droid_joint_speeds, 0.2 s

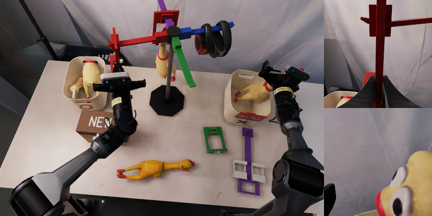R joints -16 113 -81 -25 -16 39, 579 -429 286, 97 -14 -20, -19 -94 -27, 99. L joints -39 94 -69 -78 -53 73, 443 180 384, 96 28 -2, 27 -95 -12, 8. Camera 53 10 902, 44 2 -90, 9 -100 2

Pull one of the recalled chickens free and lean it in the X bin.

[0.00, -0.07, 0.07, -0.08, 0.05, 0.08, 0.00, 0.00, 0.01, -0.02, -0.03, 0.01, 0.03, 1.00]
